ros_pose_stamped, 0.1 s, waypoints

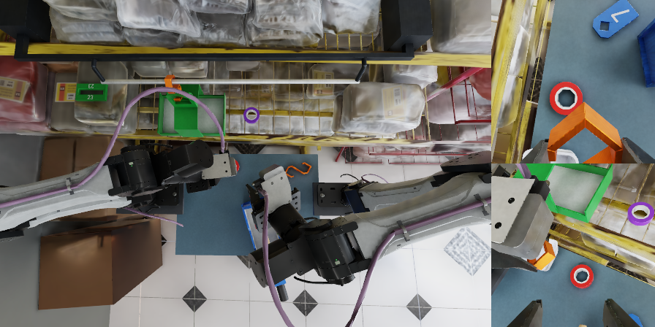R 21 -22 229, 63 48 -61, 47 -86 -19, 34. L 65 83 134, 10 -48 -87, -98 -17 -1, 37. Camera 0 -4 775, 13 2 -99, 1 -100 -2
right_pose: {position: {x: 0.0207, y: -0.0218, z: 0.2288}, orientation: {x: -0.879, y: -0.178, z: -0.400, w: 0.191}}
right_gripper: {position: 0.0341}
left_pose: {position: {x: 0.0651, y: 0.0830, z: 0.1335}, orientation: {x: 0.740, y: -0.623, z: 0.197, w: 0.156}}
left_gripper: {position: 0.0373}

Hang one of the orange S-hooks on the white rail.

right_pose: {position: {x: 0.0147, y: 0.0003, z: 0.2485}, orientation: {x: -0.837, y: -0.067, z: -0.466, w: 0.279}}
right_gripper: {position: 0.0336}
left_pose: {position: {x: 0.0892, y: 0.0572, z: 0.2189}, orientation: {x: 0.775, y: -0.477, z: 0.333, w: 0.248}}
left_gripper: {position: 0.0000}
